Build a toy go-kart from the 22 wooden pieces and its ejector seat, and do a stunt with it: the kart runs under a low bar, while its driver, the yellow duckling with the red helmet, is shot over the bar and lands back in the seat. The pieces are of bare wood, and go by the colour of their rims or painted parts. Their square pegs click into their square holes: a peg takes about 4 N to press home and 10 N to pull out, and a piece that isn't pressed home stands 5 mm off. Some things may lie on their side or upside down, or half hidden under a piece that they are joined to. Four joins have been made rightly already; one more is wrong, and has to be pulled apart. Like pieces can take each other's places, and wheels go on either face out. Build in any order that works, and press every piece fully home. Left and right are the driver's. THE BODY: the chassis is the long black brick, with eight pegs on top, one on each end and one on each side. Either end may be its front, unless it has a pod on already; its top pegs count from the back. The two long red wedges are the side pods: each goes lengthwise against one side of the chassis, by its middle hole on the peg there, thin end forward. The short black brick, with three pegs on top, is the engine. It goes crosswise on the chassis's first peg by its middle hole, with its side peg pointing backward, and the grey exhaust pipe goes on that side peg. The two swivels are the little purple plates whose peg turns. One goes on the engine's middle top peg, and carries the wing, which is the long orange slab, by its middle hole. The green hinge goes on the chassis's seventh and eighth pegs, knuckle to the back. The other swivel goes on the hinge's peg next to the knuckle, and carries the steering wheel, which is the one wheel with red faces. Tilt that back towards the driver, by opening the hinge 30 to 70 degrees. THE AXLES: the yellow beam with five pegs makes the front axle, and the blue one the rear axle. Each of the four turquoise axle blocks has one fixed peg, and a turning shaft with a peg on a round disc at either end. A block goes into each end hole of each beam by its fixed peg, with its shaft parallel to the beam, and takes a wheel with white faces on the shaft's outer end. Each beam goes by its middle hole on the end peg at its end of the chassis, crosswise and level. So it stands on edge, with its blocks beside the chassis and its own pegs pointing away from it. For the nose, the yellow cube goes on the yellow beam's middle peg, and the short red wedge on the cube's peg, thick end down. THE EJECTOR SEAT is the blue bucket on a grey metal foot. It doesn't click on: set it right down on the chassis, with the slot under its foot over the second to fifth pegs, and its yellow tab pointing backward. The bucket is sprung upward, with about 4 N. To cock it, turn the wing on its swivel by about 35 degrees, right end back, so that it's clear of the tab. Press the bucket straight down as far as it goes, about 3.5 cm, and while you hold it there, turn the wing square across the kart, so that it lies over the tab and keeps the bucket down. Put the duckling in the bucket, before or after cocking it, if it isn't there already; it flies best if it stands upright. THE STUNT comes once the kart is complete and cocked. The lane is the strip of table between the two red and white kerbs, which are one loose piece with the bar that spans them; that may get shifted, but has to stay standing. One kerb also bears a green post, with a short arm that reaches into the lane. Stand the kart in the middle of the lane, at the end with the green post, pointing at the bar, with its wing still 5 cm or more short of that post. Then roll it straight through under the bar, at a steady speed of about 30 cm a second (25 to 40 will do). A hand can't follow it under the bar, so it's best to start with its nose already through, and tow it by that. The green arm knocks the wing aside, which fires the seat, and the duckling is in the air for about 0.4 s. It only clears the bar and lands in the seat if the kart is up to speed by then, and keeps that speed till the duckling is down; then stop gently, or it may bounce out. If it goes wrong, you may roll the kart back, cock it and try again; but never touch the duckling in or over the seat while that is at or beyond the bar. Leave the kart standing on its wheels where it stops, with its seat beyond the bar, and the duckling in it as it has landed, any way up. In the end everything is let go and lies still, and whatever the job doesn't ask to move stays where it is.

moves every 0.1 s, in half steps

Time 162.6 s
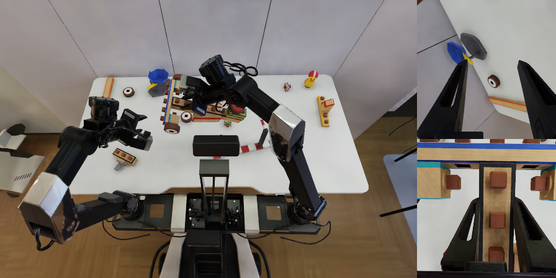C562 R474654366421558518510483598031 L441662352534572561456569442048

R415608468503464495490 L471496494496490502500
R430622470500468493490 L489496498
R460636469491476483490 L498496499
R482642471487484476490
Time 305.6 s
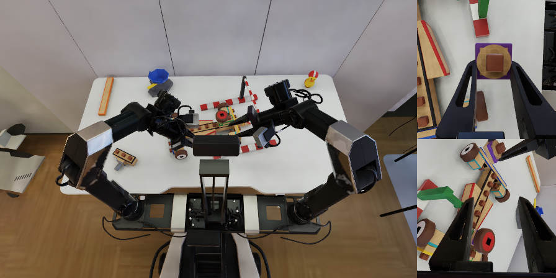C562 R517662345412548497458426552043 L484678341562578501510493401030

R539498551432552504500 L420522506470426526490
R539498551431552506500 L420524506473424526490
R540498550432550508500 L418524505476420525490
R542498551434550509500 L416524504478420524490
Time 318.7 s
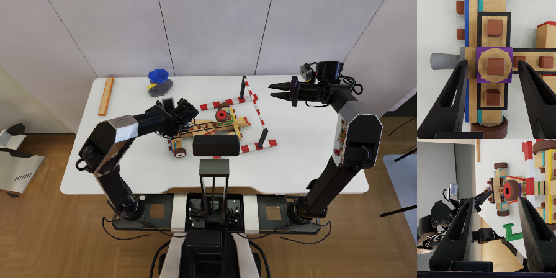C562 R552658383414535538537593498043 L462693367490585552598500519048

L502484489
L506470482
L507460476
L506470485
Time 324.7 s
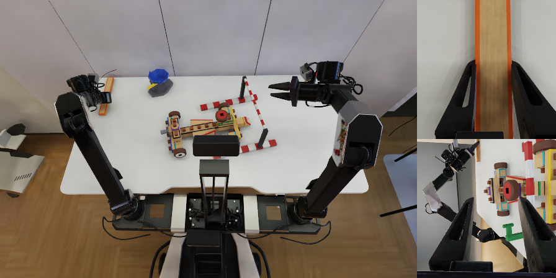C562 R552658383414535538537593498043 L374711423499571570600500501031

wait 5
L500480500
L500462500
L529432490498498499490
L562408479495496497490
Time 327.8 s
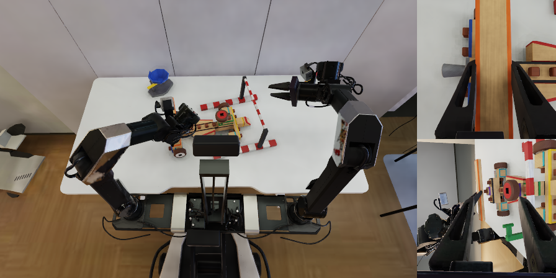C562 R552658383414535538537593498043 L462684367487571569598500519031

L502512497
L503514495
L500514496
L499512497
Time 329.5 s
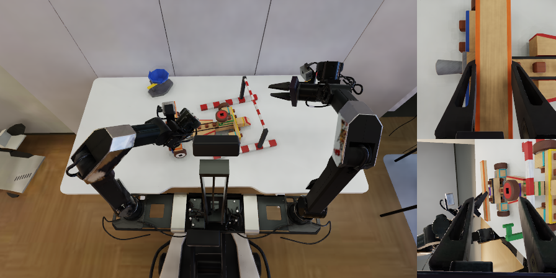C562 R552658383414535538537593498043 L463689366488572568598500518031

L494528487490496506490
L493526489490498506490
L492526490490502506490
L494518494492504505490
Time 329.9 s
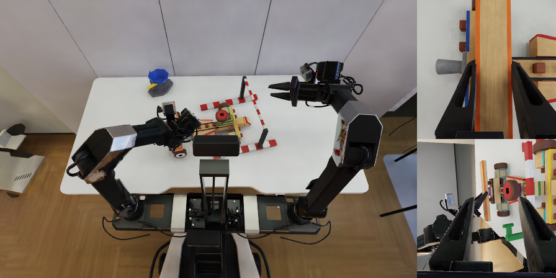C562 R552658383414535538537593498043 L463689366487572569598500519031

L496510495496502502490
L498504499498500499490
L498498503501500498490
L498498503
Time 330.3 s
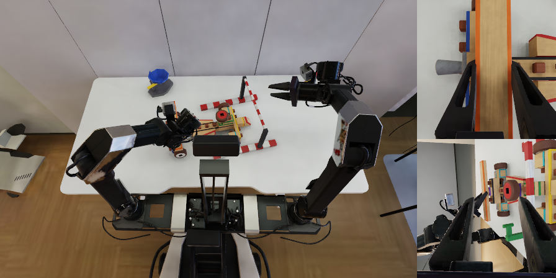C562 R552658383414535538537593498043 L463689366488571569598500518031

hold
hold
hold
hold
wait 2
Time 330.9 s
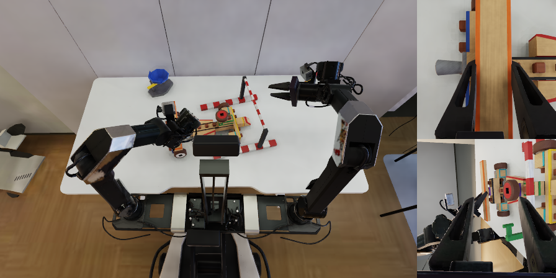C562 R552658383414535538537593498043 L463689366488572569598499518031

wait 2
L500500500500498500518
L500500500500498500518
L500502500499500502516
hold
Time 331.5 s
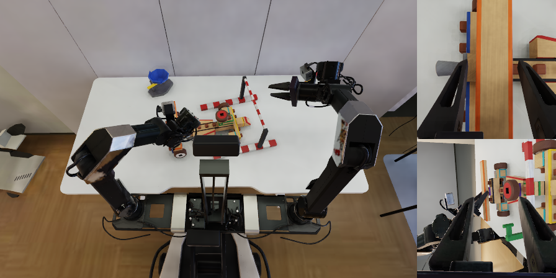C562 R552658383414535538537593498043 L463689367487572569598499519048

hold
hold
hold
L502494492
L502486485
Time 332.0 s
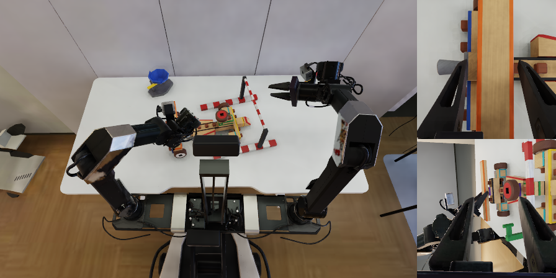C562 R552658383414535538537593498043 L462689366487572568598500519048

L505474475
L509464470
L507472481
L504486493
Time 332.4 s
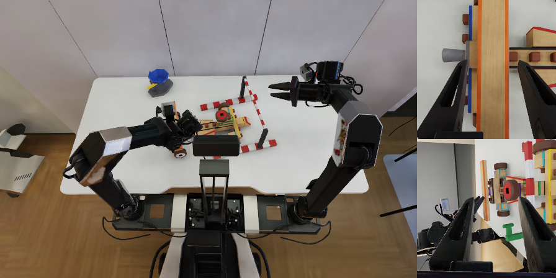C562 R552658383414535538537593498043 L463685362487572568598500519048

L501496498
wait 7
L501484491
L502470485
L496466526498504496500
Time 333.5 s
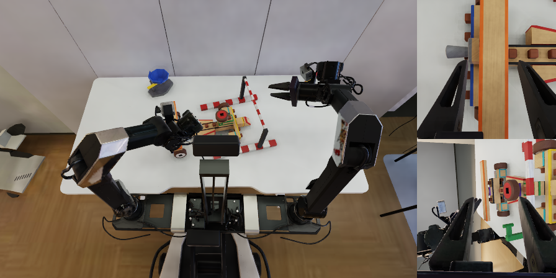C562 R552658383414535538537593498043 L464681361488573568599501517048

L487472569491506495500
L468490612492502493514
L462508631495504492514
L453520637497506493520
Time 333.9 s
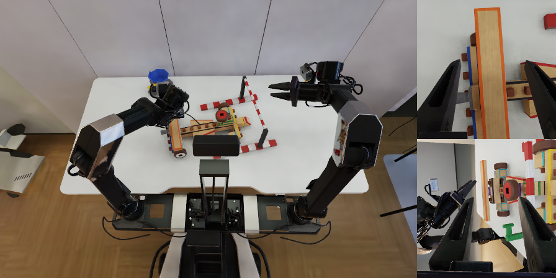C562 R552658383414535538537593498043 L459679380496576565600497509064

L450520635500506496513
L445518635505508499517
L443520634508510498511
L437520633512510500515
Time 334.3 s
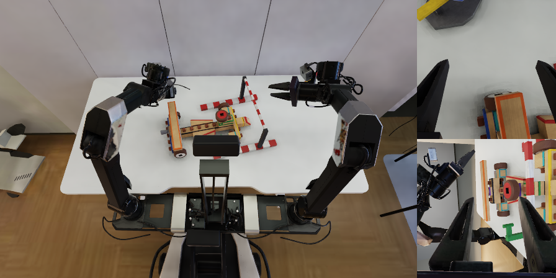C562 R552658383414535538537593498043 L451680405504572569600495500085

L433520632514510504510
L433526623515510506508
L436534615516508508500
L459546576509504505500
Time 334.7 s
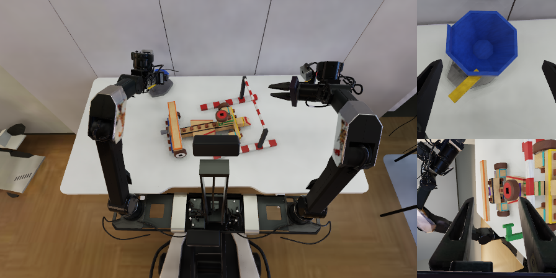C562 R552658383414535538537593498043 L440683427507564577600499492095

L483552541
L499536513
L500518504
L499508502
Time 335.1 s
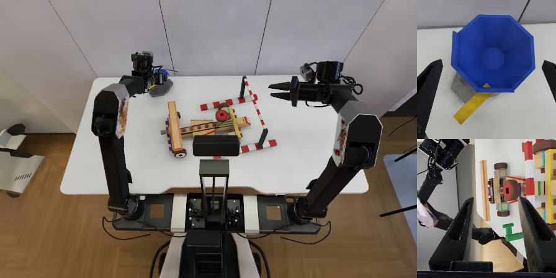C562 R552658383414535538537593498043 L438687431506564576600500492095

L499506502
L499504502
L499504502
L499504502
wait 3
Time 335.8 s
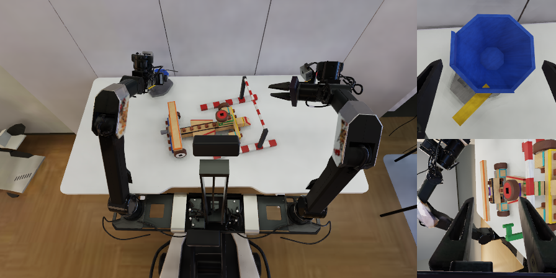C562 R552658383414535538537593498043 L439688431506564576600500492095

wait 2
L504512509
L506522517
L507528520
L503518514
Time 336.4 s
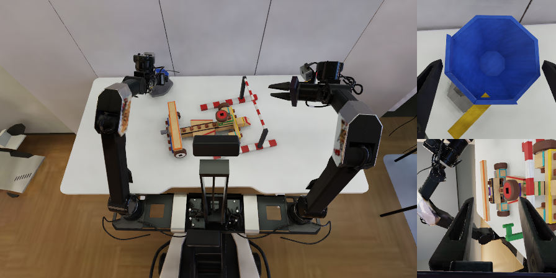C562 R552658383414535538537593498043 L439692433506565576600500492095

L502512513
L501508514
L501508514
L501510514
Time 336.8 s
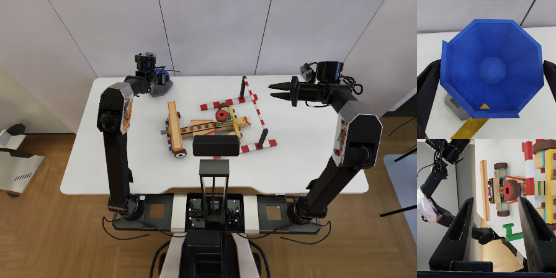C562 R552658383414535538537593498043 L439693435506564576600500492095

L500510512
L500510512
L501508510
L500504507500498500460
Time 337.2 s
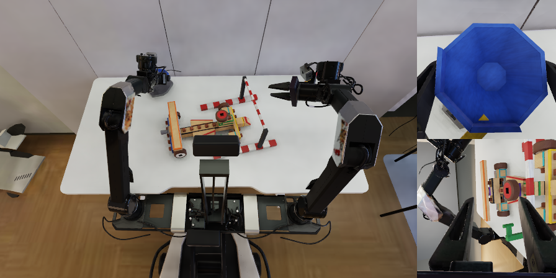C562 R552658383414535538537593498043 L440695438507564576600500492091

L501502503500498500460
L499500502500500500460
L497500501500500500460
L499500502501498498460
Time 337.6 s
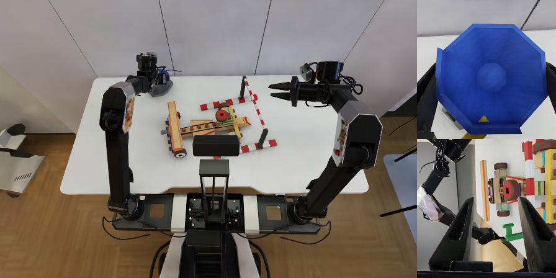C562 R552658383414535538537593498043 L440695438506564576600500492088

L499500502
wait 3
L500480500
L500460500
L509416493500504500490
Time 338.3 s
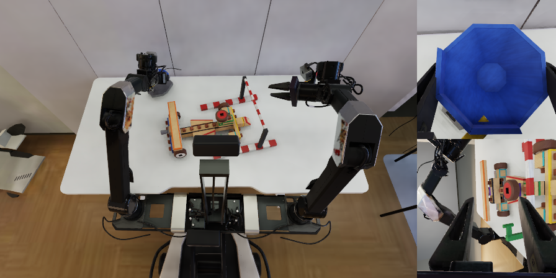C562 R552658383414535538537593498043 L440694437506567574600500492088

L518372490504506500490
L558364462510516499490
L596380434514528499490
L619416406507536500490
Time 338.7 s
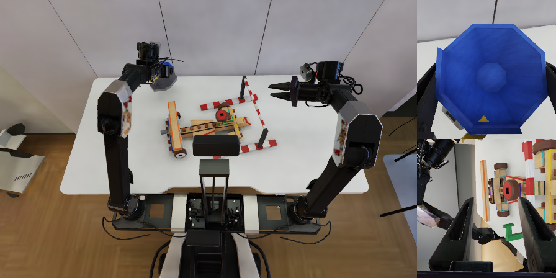C562 R552658383414535538537593498043 L451677429515566573598500481088

L615432397504536500490
L606434396504534500490
L606430393507534500490
L606438389508536498490
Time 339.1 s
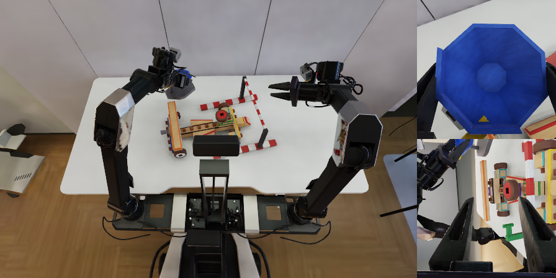C562 R552658383414535538537593498043 L472670409530567568591501459088

L604450385505536499490
L578496388505528499490
L557536392505520499490
L531560386503510499490
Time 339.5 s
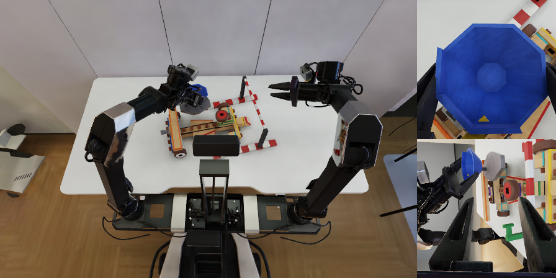C562 R552658383414535538537593498043 L486674389540567563583501445088

L520556381
L515524409504502498490
L512502437507504497490
L506492471505502496490
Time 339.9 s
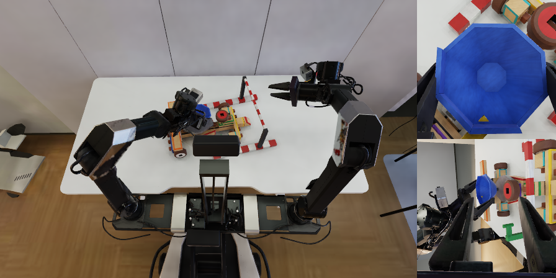C562 R552658383414535538537593498043 L489682374540566563583502444088

L504490486
L500488496
L502488497
L502488497
